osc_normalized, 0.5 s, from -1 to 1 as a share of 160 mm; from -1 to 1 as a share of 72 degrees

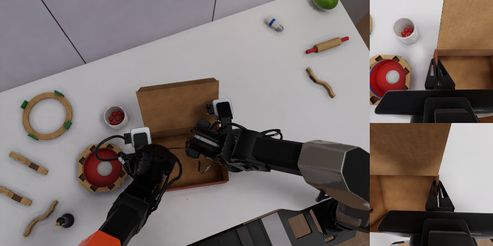R 310 -97 54, 47 -11 -88, -22 -97 0, 5. L 347 85 53, 68 -16 -72, -22 -98 0, 5. Camera 171 51 843, 24 -9 -97, -36 -93 0

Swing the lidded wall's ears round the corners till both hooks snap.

[0.023, -0.219, 0.026, 0.008, 0.003, 0.067, 1.00, -0.071, -0.210, 0.012, 0.003, 0.003, 0.064, 1.00]
